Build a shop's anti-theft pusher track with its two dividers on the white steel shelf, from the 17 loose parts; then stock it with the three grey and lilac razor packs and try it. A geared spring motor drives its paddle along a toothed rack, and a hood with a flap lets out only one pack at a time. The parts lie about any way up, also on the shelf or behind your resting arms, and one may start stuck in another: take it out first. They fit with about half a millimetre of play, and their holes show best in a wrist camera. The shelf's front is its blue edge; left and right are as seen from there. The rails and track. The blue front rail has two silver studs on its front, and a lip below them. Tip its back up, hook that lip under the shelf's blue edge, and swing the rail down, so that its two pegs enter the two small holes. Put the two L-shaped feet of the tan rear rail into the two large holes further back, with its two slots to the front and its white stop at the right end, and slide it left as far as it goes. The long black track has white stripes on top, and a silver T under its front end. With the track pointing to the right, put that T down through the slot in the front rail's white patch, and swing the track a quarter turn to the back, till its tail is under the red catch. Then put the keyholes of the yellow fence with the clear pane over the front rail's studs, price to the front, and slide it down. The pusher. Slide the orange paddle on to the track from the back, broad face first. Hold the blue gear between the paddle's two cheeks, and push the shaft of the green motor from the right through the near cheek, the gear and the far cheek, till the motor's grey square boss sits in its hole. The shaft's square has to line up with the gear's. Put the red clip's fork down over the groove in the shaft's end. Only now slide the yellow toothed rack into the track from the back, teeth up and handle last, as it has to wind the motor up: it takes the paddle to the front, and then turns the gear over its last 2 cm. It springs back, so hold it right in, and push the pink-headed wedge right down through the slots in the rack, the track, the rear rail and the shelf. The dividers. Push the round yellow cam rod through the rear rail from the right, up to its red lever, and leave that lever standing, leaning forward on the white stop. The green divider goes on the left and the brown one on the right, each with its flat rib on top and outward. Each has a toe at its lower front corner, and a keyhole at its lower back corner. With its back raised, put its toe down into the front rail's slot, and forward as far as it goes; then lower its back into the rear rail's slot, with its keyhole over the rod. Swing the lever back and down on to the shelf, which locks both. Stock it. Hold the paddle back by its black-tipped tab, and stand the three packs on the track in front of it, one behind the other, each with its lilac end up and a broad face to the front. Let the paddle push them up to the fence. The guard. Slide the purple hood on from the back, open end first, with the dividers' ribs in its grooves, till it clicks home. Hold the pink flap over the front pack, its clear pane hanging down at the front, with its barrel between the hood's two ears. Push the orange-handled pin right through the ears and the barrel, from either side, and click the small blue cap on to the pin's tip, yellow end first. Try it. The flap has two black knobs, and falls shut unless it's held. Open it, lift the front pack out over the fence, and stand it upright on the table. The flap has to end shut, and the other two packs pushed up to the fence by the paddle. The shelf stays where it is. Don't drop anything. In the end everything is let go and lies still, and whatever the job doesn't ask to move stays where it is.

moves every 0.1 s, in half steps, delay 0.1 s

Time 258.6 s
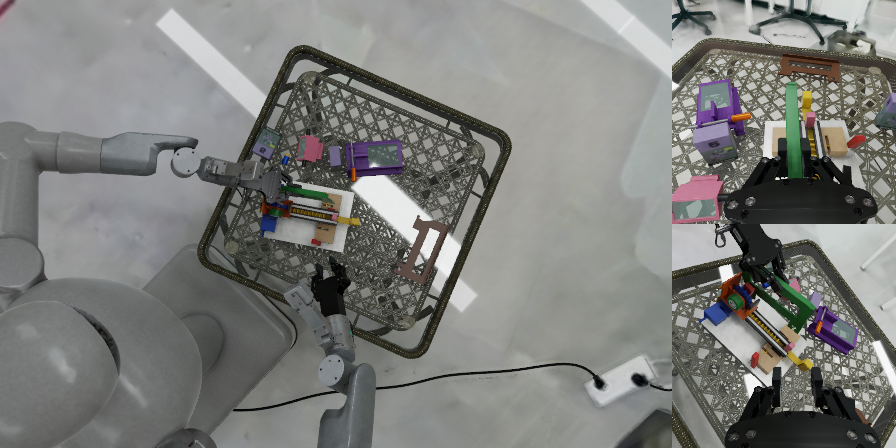C585 R501817256484556582583463542028e499758126 L484838299592534482481500402013e347793312

R520532456497510524500 L500506497
R519528460496510523500
R516528458497508524500
R518530458497510524500
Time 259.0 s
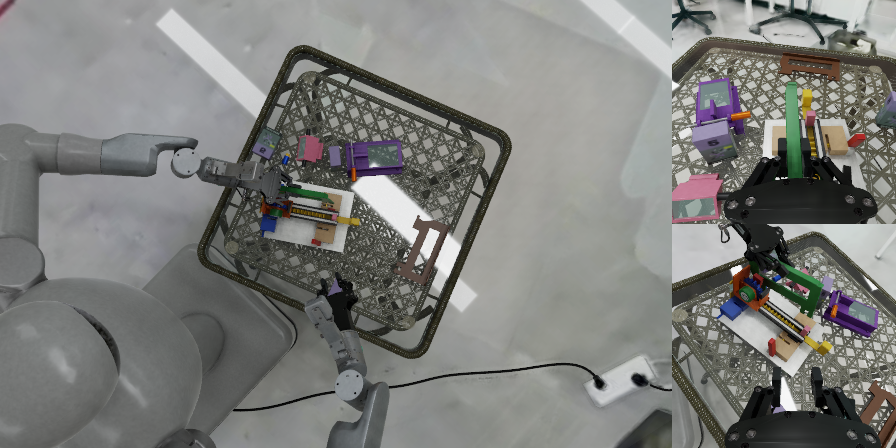C585 R505823247479554581590479537028e497760122 L484839299592534482481500402013e346794311

R511518475500506516500
R509514481499504513500
R507514480499504513500
R508514478498504511500
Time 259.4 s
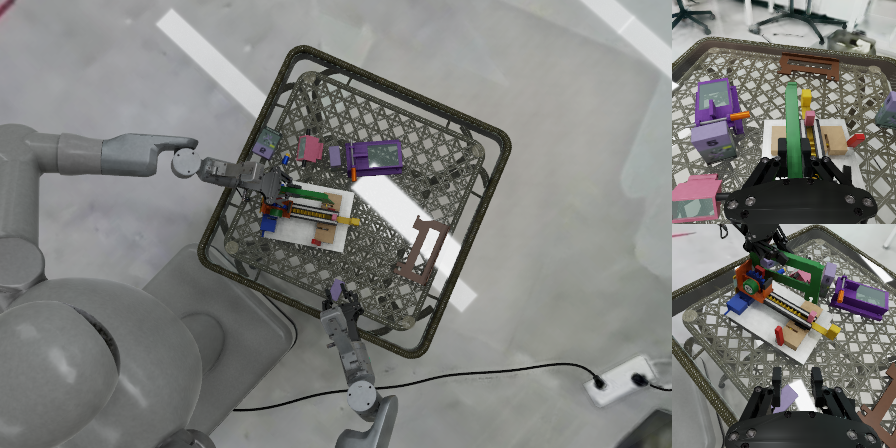C585 R507826243477553582593487535028e495761120 L484839299592534482481500402013e346794311

R507510482499504510500
R506508487499504510500
R503508487499504510500
R505508488501502508500
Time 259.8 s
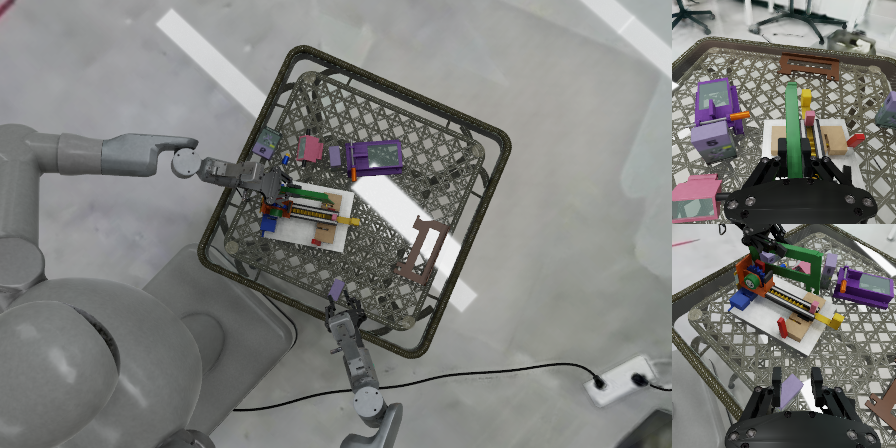C585 R508829240475553581594494533028e494761119 L484839299592534482481500402013e347794311

R506508487501502508500
R505508488499504507500
R500502494
hold
